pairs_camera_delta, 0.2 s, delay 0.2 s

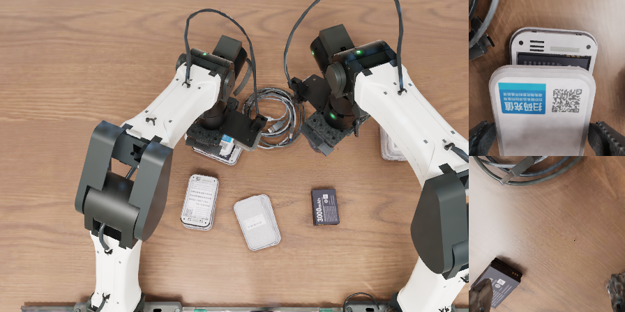R 183 -42 838, 2 35 94, 74 -64 22, 79. L -41 -44 907, 0 35 94, -35 88 -33, 60. Camera 890, -2 -33 -95

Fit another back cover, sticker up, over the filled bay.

R: position x=+0 y=+0 z=+0 grip=-1 | L: position x=+14 y=+10 z=+11 rotation rx=-0.9 ry=+0.3 rz=+1.8 grip=-6
